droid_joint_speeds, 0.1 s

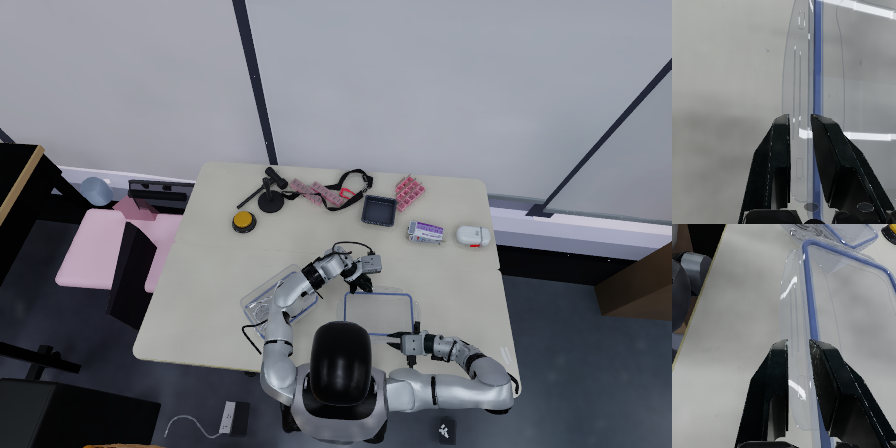R joints -35 -112 80 -25 31 -47 22, 148 -132 113, 16 84 -52, 95 2 32, 15. L joints -89 20 -60 33 -39 53 -63, 296 -73 112, -19 -61 -77, -96 -4 28, 15. Camera -98 10 1175, 49 3 -87, 6 -100 1

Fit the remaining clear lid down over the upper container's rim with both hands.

[-0.23, -0.49, -0.36, -0.33, 0.76, 0.09, 0.74, 1.00, -0.35, 0.31, 0.10, -0.21, -0.14, 0.42, -0.19, 1.00]
